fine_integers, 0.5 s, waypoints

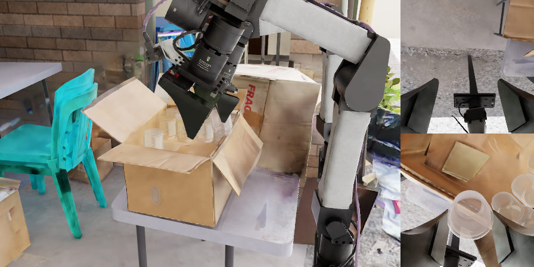R 325 -106 274, 34 19 -92, 53 -84 2, 57. L 280 272 399, 48 -1 -88, 1 -100 2, 87. Camera 72 996 693, 25 -89 -39, -96 -27 -1
32471,-10596,27435,-28748,-8404,-5953,5746,28042,27230,39939,30296,231,7708,8700

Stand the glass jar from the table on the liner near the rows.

38837,-13594,22587,-24831,-12460,-7744,4556,28038,27225,39943,30294,228,7708,8700
